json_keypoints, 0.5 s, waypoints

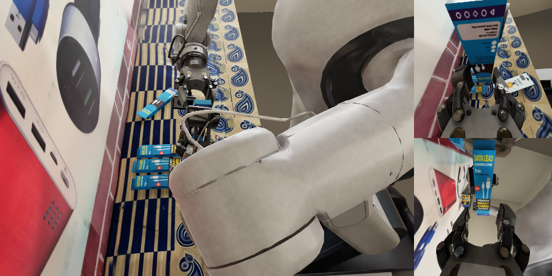R 279 -60 246, -3 99 -11, -98 -5 -20, 62. L 286 -4 198, 11 -95 -30, -98 -4 -21, 42. Camera 288 519 797, -4 -65 -76, -100 5 0
{"right": {"points": [282.1, -179.3, 259.7, 318.5, -58.0, 254.1, 238.5, -62.3, 237.7]}, "left": {"points": [273.3, 110.1, 233.8, 255.8, -5.1, 191.5, 316.5, -2.5, 204.9]}}

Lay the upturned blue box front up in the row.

{"right": {"points": [278.2, -140.9, 262.3, 315.0, -19.7, 256.2, 234.6, -24.1, 239.2]}, "left": {"points": [274.5, 108.1, 232.9, 259.5, -7.1, 191.9, 313.8, -5.1, 204.4]}}
